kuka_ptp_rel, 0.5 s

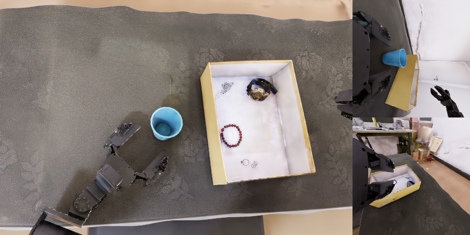R joints 31 -57 -28 -109 -135 58 -29, 337 -301 249, 40 58 -71, -28 -66 -70, 29. L joints 11 26 -32 -60 16 -47 -22, 311 100 53, 69 -70 -17, -72 -70 0, 82. Camera 151 200 856, 25 -19 -95, -5 -98 18

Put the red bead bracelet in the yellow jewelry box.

R: GRIP(30.7)
L: PTP_REL {A1 4.47, A2 3.89, A3 1.07, A4 -5.19, A5 1.35, A6 -0.28, A7 0.50}
